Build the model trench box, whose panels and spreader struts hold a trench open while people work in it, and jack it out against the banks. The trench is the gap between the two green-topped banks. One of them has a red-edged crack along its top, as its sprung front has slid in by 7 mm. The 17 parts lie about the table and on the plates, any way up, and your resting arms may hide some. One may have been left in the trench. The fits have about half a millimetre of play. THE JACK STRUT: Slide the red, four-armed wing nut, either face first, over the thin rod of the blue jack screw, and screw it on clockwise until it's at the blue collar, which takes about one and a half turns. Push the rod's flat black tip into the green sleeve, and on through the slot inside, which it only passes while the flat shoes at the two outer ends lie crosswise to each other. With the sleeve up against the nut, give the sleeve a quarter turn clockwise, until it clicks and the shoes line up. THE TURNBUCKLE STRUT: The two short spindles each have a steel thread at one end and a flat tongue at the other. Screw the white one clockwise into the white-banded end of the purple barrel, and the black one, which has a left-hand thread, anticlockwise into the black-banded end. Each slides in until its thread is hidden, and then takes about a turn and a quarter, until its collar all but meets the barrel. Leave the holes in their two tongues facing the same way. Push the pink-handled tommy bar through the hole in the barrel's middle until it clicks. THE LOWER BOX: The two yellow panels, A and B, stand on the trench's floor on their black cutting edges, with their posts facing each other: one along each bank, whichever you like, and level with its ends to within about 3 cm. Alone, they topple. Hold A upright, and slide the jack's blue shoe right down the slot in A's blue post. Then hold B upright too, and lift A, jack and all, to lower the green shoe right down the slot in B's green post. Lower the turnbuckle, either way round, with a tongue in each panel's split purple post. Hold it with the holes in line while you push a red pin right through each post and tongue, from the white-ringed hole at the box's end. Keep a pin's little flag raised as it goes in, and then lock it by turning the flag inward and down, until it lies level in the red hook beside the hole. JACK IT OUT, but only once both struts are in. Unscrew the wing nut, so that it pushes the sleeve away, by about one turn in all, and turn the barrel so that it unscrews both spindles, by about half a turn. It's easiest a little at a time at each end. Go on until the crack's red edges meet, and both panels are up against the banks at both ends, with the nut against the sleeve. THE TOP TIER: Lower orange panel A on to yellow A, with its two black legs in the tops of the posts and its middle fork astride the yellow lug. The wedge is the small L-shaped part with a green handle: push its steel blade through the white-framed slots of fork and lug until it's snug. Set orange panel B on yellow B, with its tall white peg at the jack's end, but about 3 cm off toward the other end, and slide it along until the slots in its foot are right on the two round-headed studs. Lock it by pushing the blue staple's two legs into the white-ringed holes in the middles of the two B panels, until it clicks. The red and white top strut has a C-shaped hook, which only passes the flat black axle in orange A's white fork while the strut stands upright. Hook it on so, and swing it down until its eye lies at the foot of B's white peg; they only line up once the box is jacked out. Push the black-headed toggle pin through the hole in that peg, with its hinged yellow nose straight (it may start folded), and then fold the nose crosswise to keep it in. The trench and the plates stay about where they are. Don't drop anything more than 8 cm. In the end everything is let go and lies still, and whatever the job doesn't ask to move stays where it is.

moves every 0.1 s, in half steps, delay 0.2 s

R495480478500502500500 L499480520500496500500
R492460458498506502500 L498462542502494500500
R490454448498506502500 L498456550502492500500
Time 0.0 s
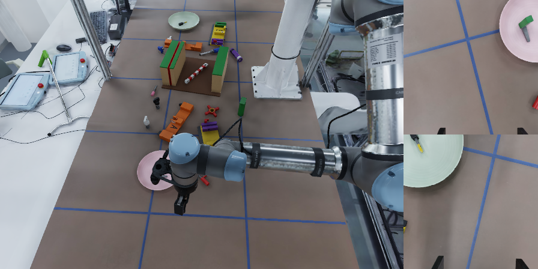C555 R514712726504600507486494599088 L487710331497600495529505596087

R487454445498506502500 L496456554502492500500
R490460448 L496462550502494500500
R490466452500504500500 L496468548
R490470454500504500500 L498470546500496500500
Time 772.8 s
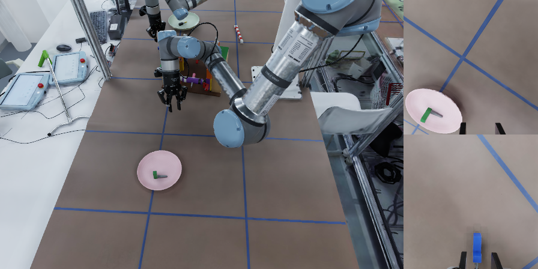C555 R431737603499600500569500572035 L470716438504588452585522548040

L480508457496506496500
L480508457496506496500
L480510457496506496500
L478510455496506496500
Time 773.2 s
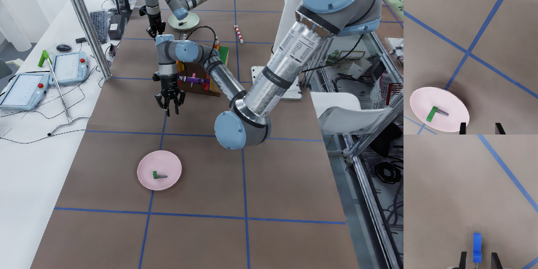C555 R431737603499600500569500572035 L467718433504586450587522545040

L478510455494506496500
L478510453494508496500
L478510453494508496500
L478512453494508496500
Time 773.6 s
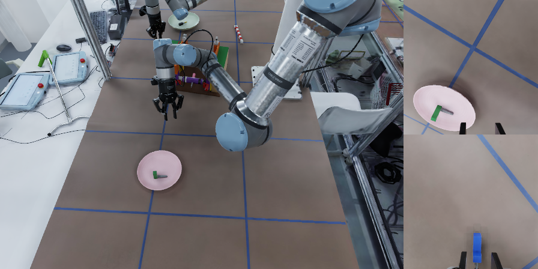C555 R431737603499600500569500572035 L465719428505585448588521542040

L480510457496506496500
L480510457496506496500
L480512457496506494500
L480512457494508494500
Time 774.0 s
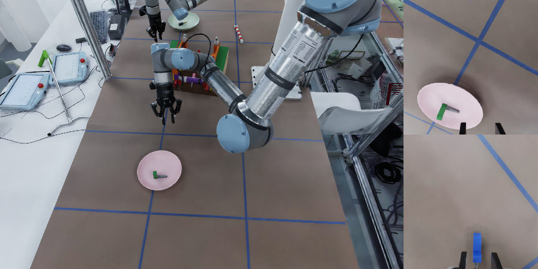C555 R431737603499600500569500572035 L463720423504584446590520539040

L480512455494508494500
L480512455494508494500
L478512453494508494500
L478514453494508494500
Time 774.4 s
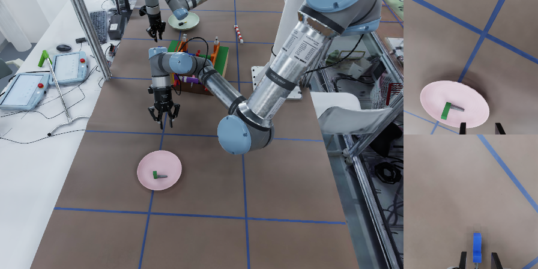C555 R431737603499600500569500572035 L461722418505583444592519535040

L480512457496506496500
L480512457496506496500
L482512457496506496500
L482514457494508494500
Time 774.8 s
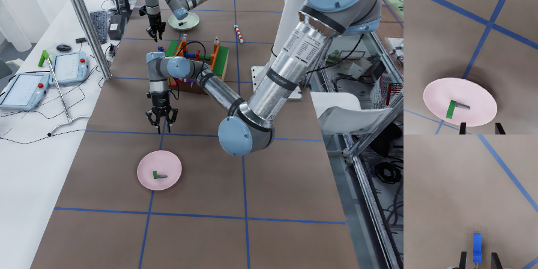C555 R431737603499600500569500572035 L459724413505581442593517532040

L480514455494508494500
L480516455494508494500
L480516455494508494500
L480516453494508494500
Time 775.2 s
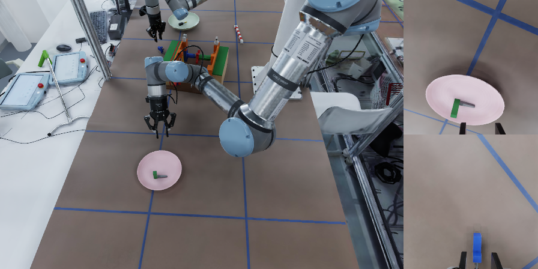C555 R431737603499600500569500572035 L457726408505580440594516529040

L482514459494506494500
L482514459494506494500
L482516459494508494500
L482518457494508492500
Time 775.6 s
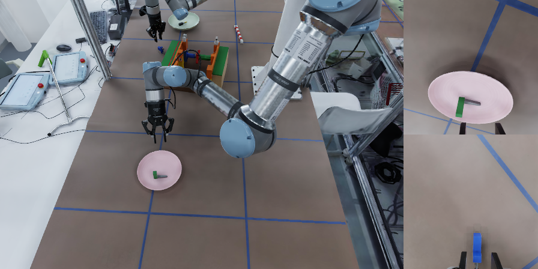C555 R431737603499600500569500572035 L455728403505578438596514525040

L482518457494508492500
L482518457494508492500
L484518459494508492500
L484516463494508494500
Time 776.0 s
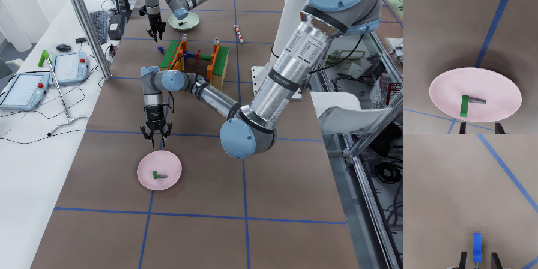C555 R431737603499600500569500572035 L453730399505577436597512522040

L486514465494506494500
L487512469496506496500
L489510474496504496500
L491508476496504496500
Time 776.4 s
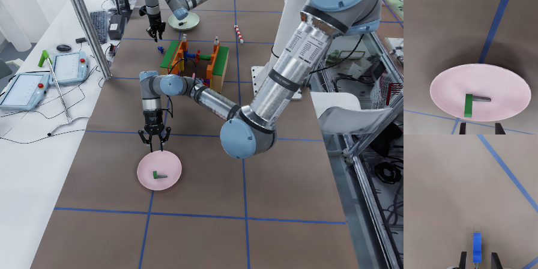C555 R431737603499600500569500572035 L451732394505575434598509518040

L491508478496504496500
L491508480496504496500
L491508482
L491508482
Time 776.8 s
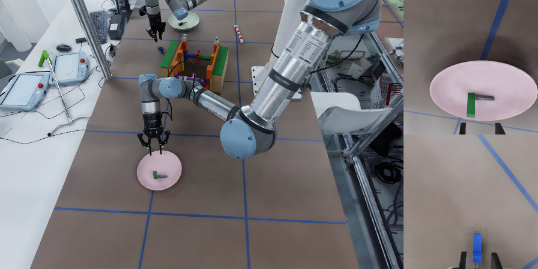C555 R431737603499600500569500572035 L451733391506574432598508517040

L491508484498504498500
L493506486
L493506486498504498500
L495504486
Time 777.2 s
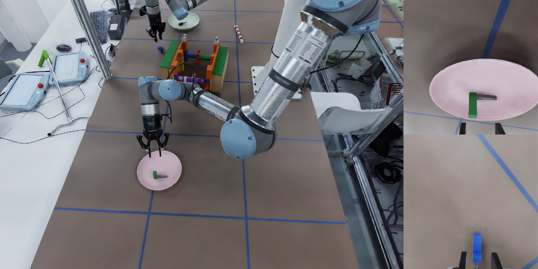C555 R431737603499600500569500572035 L450735389506573431599507515040

L495504488
L496504490498502498500
L496504490
L496504490
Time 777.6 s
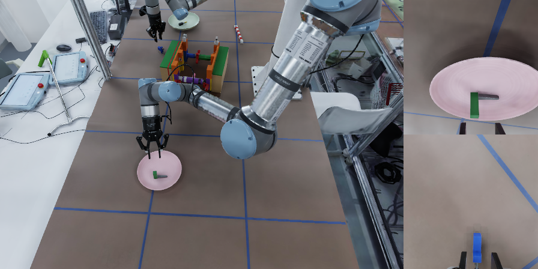C555 R431737603499600500569500572035 L449736388505572431599506514040

L496504492498502498500
L494502492
L494502492
L494502494
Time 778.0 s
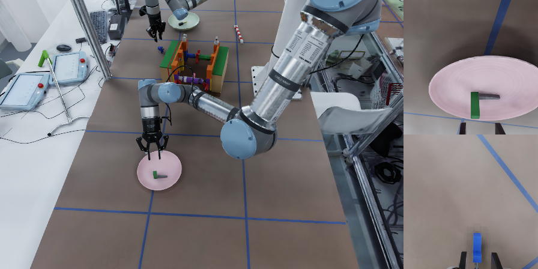C555 R431737603499600500569500572035 L449736387505572430599505513040

L494502494498502498500
L494502494
L494502494
L496502496
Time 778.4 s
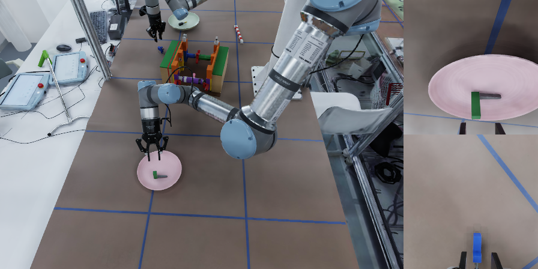C555 R431737603499600500569500572035 L449737386506571430599505513040

L496500498
L496500498
hold
hold
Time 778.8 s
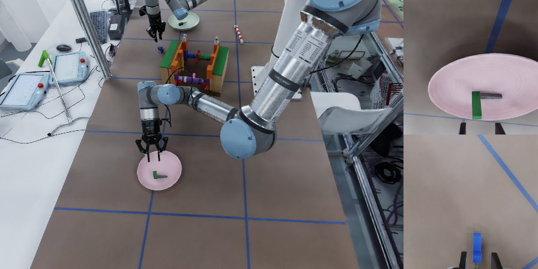C555 R431737603499600500569500572035 L449737385506571429599504512040

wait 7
R500512500 L502508492
R500524500 L503516484
R500534500 L503524476
R500540498 L505528470
R500540496 L505530470
R500534496 L505526474
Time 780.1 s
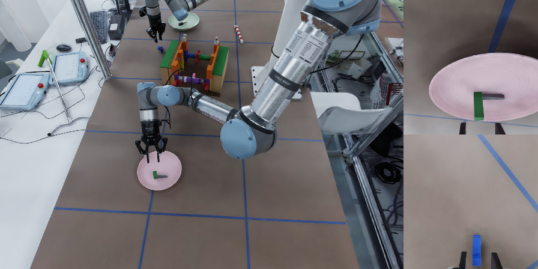C555 R431739604499600500569500572035 L448738384505571429599504512040

R500532496 L505526476
R502530496 L505524478
R502528496 L505524480
R502526496 L505522480
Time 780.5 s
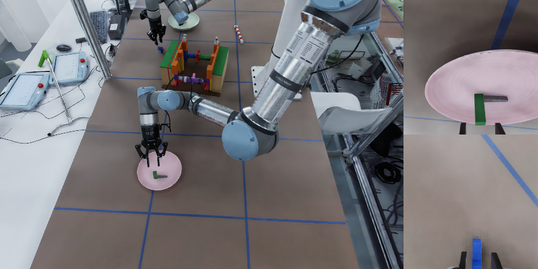C555 R431743604499600500569500572035 L448741381505571429599505512040

R500524496 L505522482
R500522496 L505520484
R500520494 L505518486
R500518494 L505518488
